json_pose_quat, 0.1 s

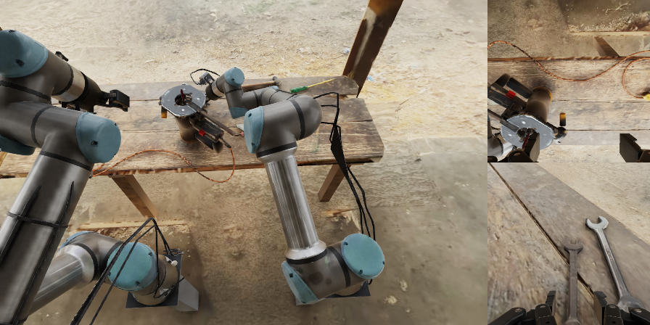R 800 183 15, 37 54 -75, 83 -56 1, 47. L 368 363 412, 47 -2 -88, 1 100 -2, 88. Camera -170 20 947, 54 -2 -84, -4 -100 0
{"right": {"position": [0.800, 0.183, 0.015], "rotation": [0.162, -0.827, -0.440, -0.311], "gripper": 0.047}, "left": {"position": [0.368, 0.363, 0.412], "rotation": [0.244, 0.004, 0.970, -0.010], "gripper": 0.088}}

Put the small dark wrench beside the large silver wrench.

{"right": {"position": [0.800, 0.182, 0.010], "rotation": [0.162, -0.827, -0.440, -0.310]}}
